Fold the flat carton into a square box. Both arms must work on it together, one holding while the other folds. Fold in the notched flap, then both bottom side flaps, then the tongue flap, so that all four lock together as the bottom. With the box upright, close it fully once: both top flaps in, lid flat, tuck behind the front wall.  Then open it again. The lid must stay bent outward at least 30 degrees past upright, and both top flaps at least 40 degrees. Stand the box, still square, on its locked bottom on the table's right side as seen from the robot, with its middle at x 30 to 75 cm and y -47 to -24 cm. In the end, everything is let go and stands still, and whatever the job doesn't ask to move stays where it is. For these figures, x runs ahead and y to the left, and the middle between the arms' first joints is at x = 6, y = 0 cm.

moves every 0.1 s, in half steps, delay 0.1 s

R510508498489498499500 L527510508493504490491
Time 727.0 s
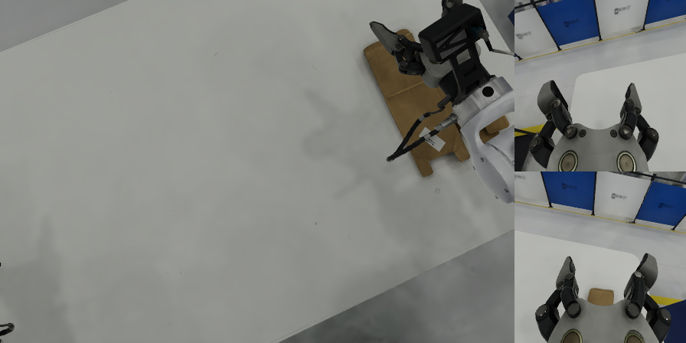C576 R548680354448504585584486552103e621669231 L403680280466505594593515533103e458667150

R518516495477496498500 L556518517487506481491
R522512495477498498500 L566516519487508481494
R522510495477498498500 L565516517485508480490
R523514493475496497500 L567518518484508477491
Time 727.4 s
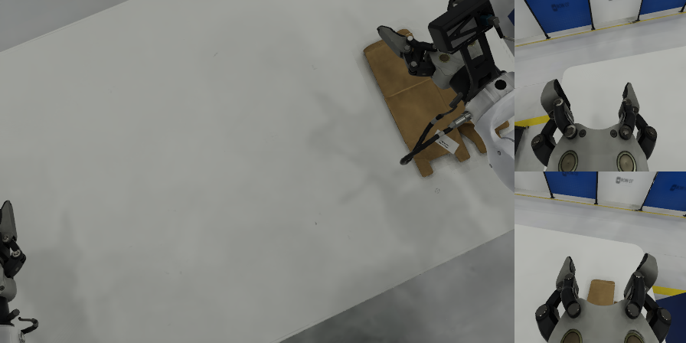C576 R551683353446517583583493555103e623668231 L412684283471518594596507528093e459667150

R522510495478496496500 L564514519488506479494
R520512494477496498500 L563512520487506481490
R522514495475496497500 L567514522486508478491
R521512497478498496500 L562510522490506480494
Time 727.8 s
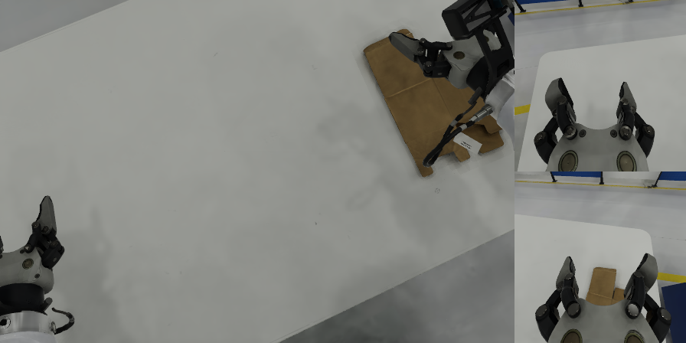C576 R555686351444533576581502558103e627665233 L425689286480533592597495523081e461669152

R521510497478498499500 L561510521487506481490
R520512496476496500500 L567514522486508478490
R523512497478496496500 L561508521490506480493
R523512497478498496500 L562512522488506479490
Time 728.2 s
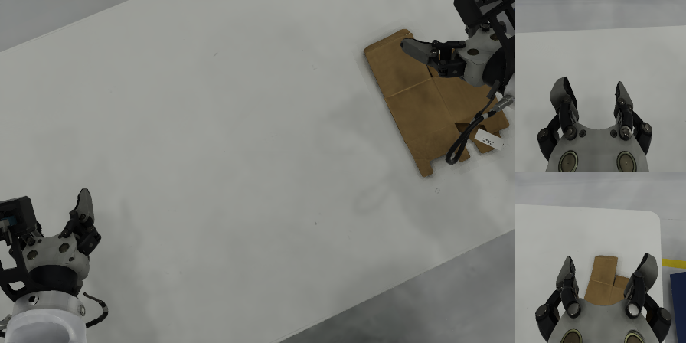C576 R559690350443547568580511559103e629663236 L438692290490545589597483520069e463671157

R523512497475498497500 L566514524486508478491
R522512499477498498500 L562510524487508481494
R524512500478498499500 L561512521487506481490
R524514496475496497500 L566514524486506478491
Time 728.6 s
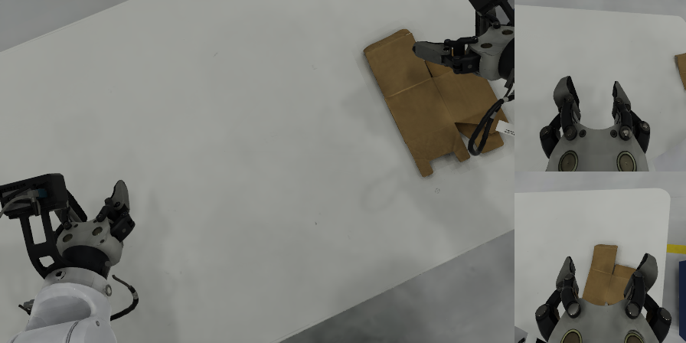C576 R563693348443559557579520558103e631661240 L451696293501555584594471518059e465673164

R523512497477496498500 L562514522488506479494
R522510499477498498500 L562512524488506479490
R523516497475498497500 L567516522484508477491
R521514498477498498500 L562512522487508481494
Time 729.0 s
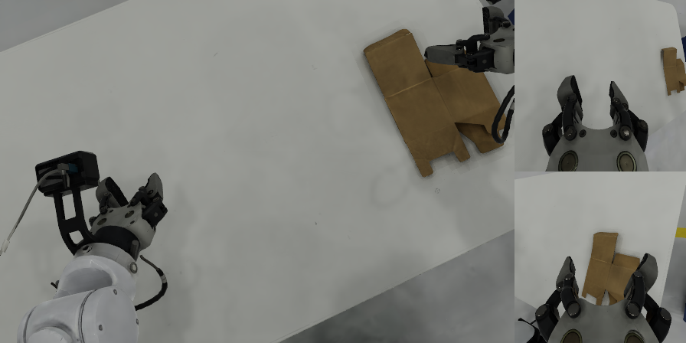C576 R568696347442569544578529556103e633659246 L463700297514563577590459517046e467674172

R521514497477498498500 L560510523487506481490
R522516495475496497500 L567514522484506477491
R521514498477496498500 L564512523488506479494
R521514498475498497500 L564512523488506479490
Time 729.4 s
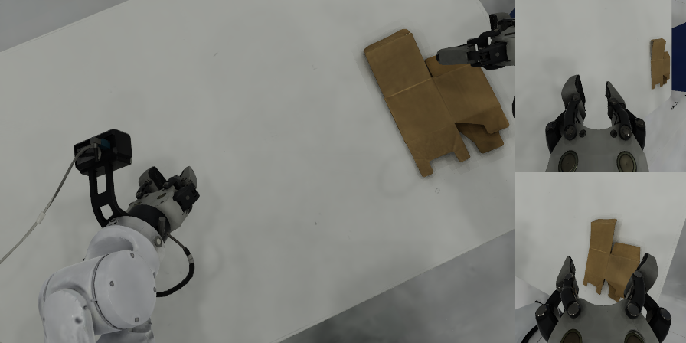C576 R572699346443576530577537552103e634656252 L476704300527568569584448518035e470674181

R522516495473498496500 L567516522484508477491
R520514496477498498500e511468538 L562514522485508480494
R520514496476496500500e514462542 L562512522487506481490
R525518494473496496500 L569514523486506478490
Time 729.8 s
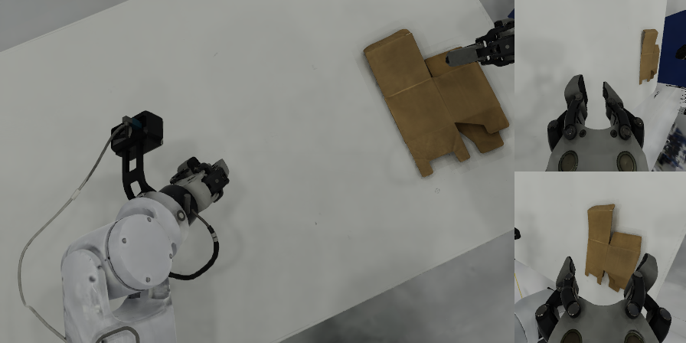C576 R576702344443581515576545546103e634652259 L488707304540570560576439520025e473673190

R522516495476498495500 L565514521486506478494
R519514498477498498500e497472540 L563512520486508478491
R521514497476496500500e495466544 L563514520485508480492e500484548
R526516497478496496500 L558512522487506481494e496484547
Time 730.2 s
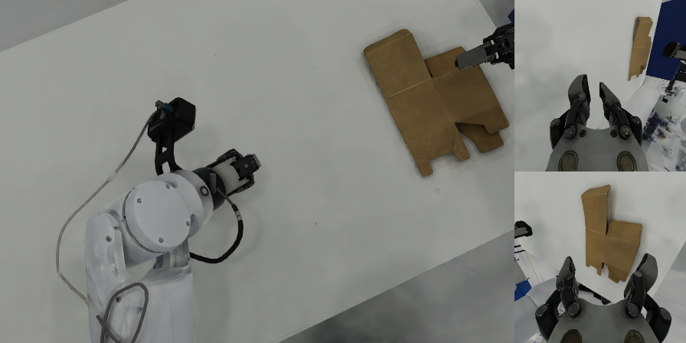C576 R580705343444583499576552540103e633647267 L502711307554568550567430524013e476672198

R512510497486498498500 L533506515492504490500
R506504501489500499500 L525504512493502492490
R508506497487500499500e497476525 L531504510493502490491
R507506499487498500500e499472526 L531506510493504490500
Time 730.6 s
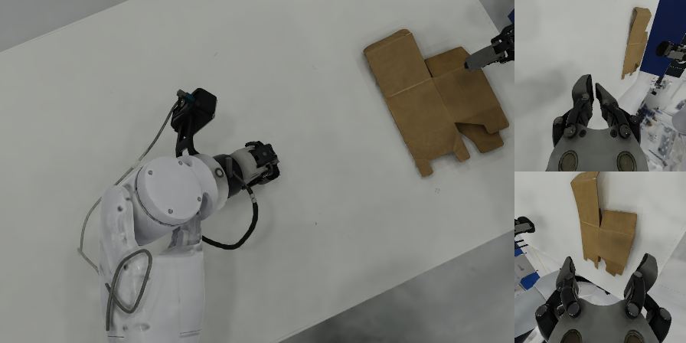C576 R583707342445583489576555535103e631645272 L509713309561567544561426527001e476669204

R512508499490498498500 L524504509495504491500e488490521
R507506499492500498500 L518502508496502494500e484492517
R503504497494500499500 L510506507496502498500
R503502499496498500500e500480513 L510504507497500497500
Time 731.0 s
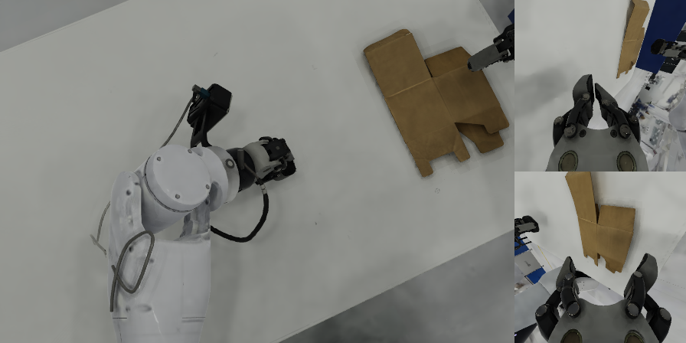C576 R584708342446583483576556532103e630641276 L514714311565564540558424529000e476667208

R503502499496498500500e501476516 L515502507496502494500
R510504498495500497500 L515500505496502494500
R505504498 L511500505
L505498504e489496506
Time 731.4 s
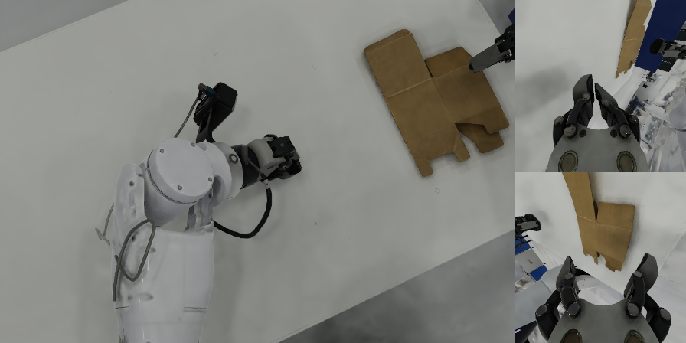C576 R585708341447582480576557530103e630638278 L517715311568563537556423530000e476666211

Re498490508 Le486498502
Re499490506 L496502500
hold
hold
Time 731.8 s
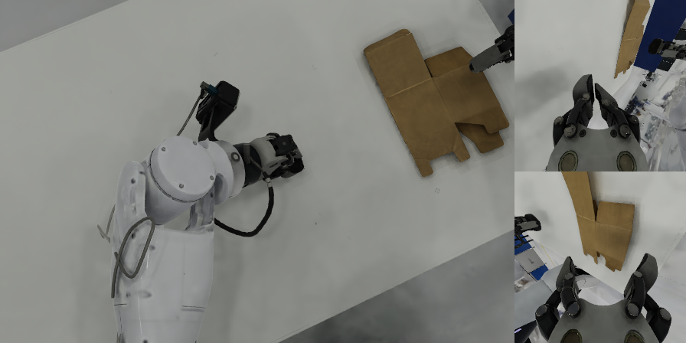C576 R585709341447582480576557530103e630638279 L517715312568563537555422530000e475666211

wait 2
R495512496497500505500 L500518496
R492524490497500507500 L502534492
R491528487495500506500 L503540488
R492522488495500506500 L505532489
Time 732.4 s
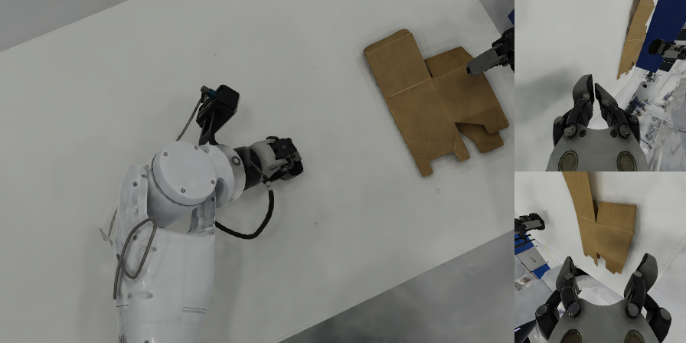C576 R584711341444580479574560530103e629638279 L517719311568563538556422530000e475666211

R495514491e498490508 L505518494
R496514494e502486510 L506514496
R503516495498498499500 L504510500
R497516492 L503510499
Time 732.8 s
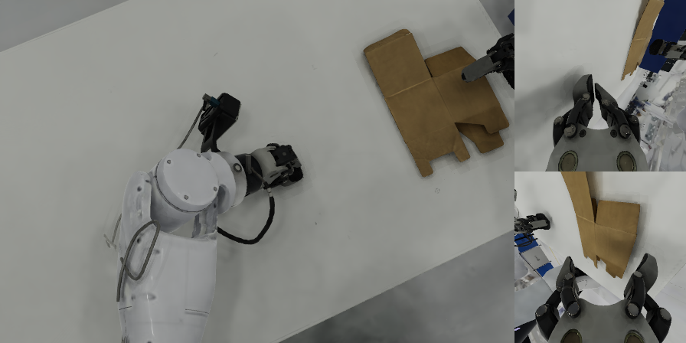C576 R583714339442578478573563528103e628638280 L518723310568563538556423530000e475666210

R494514493498500504500 L502508501
R495510496 L502504501e488498503
R500512496 Le488498503
R499514497e496490509 L496502500
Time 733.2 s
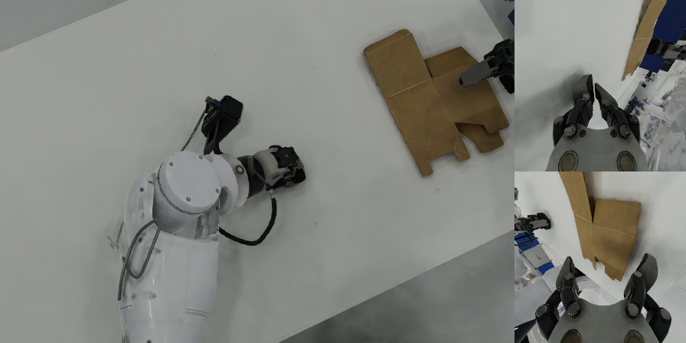C576 R583716338440577477572564528103e627639280 L518724310568563538555422530000e475666211

R499510497e498490510
R505506498
hold
hold
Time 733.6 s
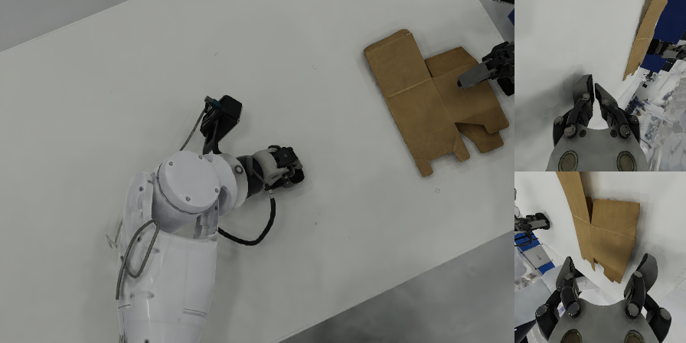C576 R583718338440577477571564528103e627638281 L518724310568563538555422530000e474666211

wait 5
R484502492
R465502486 L500502500
R455496477493500515500 L500504500
R454490476489502528500 L500504500
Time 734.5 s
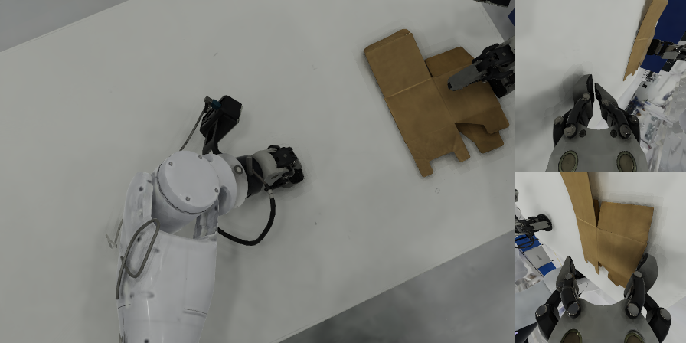C576 R578717337439575476570566528103e627638281 L518724310568563537555422530000e474666211

R452490480488504532500 L502504501
R450488479488502532500
R446490479489502528500 L502502501
R447492482491502524500e480510506 L504502502
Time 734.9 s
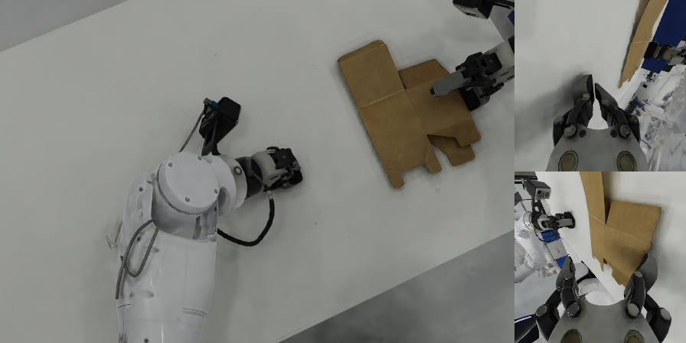C576 R568715332424559471555581521103e623642281 L518725310568563537555423531000e474666211

R446494479493500515500e494500504
R450502479496500505500 L502502501
R465498484
R471498487499498502500
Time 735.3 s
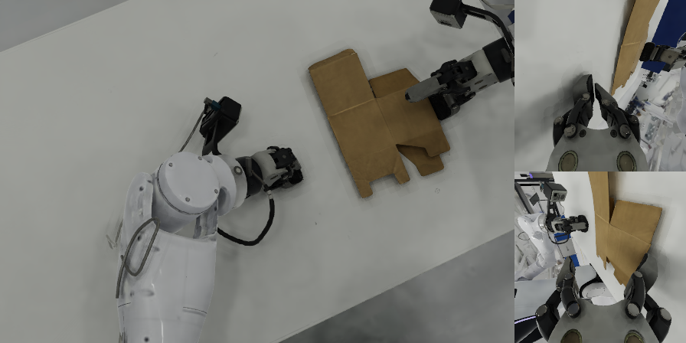C576 R557714329419550470547586518103e621644281 L518726310568563538555422530000e474666211

R469498490500496500500
R466500487 Le489498499
R476500491 Le488498501
R482500496501494498500e490490513
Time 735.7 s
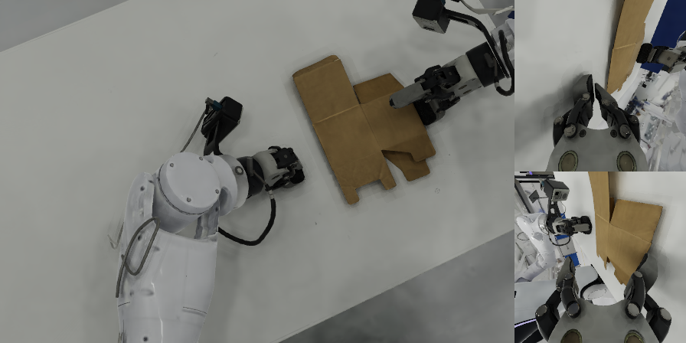C576 R552714327420550468546587519103e621644281 L518726310568563538555422530000e473666211

R484504497502490496500e482488520
R482500501502490496500
R483500499502490496500
R485500500502490496500
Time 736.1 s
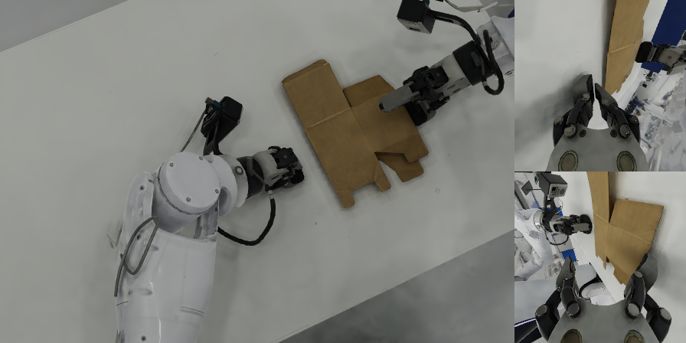C576 R549714326423552463547585523103e618643284 L518726310568563538555422530000e472666211

R485500500502492496500
R488500501502494496500
R495500502
hold
